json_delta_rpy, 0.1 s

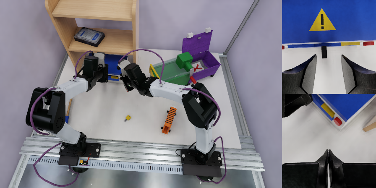R 352 107 124, 60 56 -57, 70 -71 3, 0. L 405 244 114, 80 -9 -60, -9 -100 3, 44. Camera -180 0 888, 52 2 -85, 6 -100 2

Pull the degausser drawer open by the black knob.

{"right": {"position": {"x": 0.9, "y": 0.1, "z": 0.1}, "rotation": {"roll": 0.1, "pitch": 0.2, "yaw": 0.0}}, "left": {"position": {"x": 0.2, "y": -0.1, "z": 0.3}}}
